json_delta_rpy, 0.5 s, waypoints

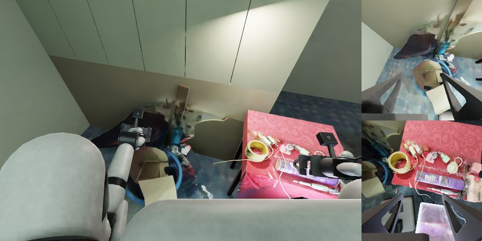R 360 -404 169, 53 -6 -84, -12 -99 0, 89. L 589 280 93, 74 12 -66, -3 -98 -21, 89. Base. Camera 64 61 712, 69 0 -72, 0 -100 0

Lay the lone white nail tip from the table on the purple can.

{"right": {"position": {"x": 27.5, "y": 62.5, "z": -102.0}, "rotation": {"roll": 2.9, "pitch": 12.7, "yaw": 20.6}, "grip": 0.27}, "base": {"forward": -0.1, "left": 0.0, "turn_left": 0.0}}
